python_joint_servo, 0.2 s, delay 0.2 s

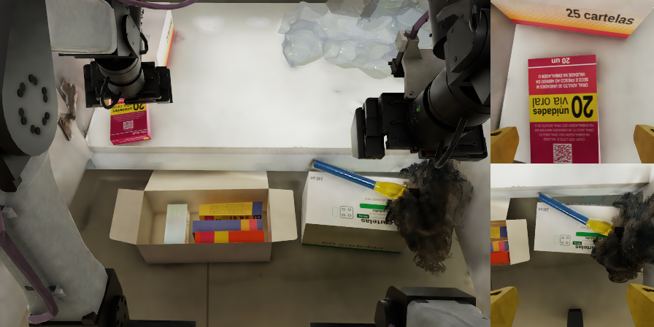R joints -1 59 54 -66 -1 -1, 213 -182 315, 34 1 -94, 0 -100 -1, 77. L joints 1 102 62 -24 -10 -7, 403 215 204, 42 17 -89, 19 -98 -10, 82. Camera -89 3 711, 57 2 -82, 2 -100 -1
right.servo_j([-0.014, 1.028, 0.951, -1.148, -0.012, -0.015])
right.gripper.move(0.077)
left.servo_j([0.020, 1.788, 1.079, -0.414, -0.169, -0.114])
left.gripper.move(0.082)

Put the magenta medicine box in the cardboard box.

left.servo_j([0.059, 1.851, 1.105, -0.361, -0.149, -0.073])
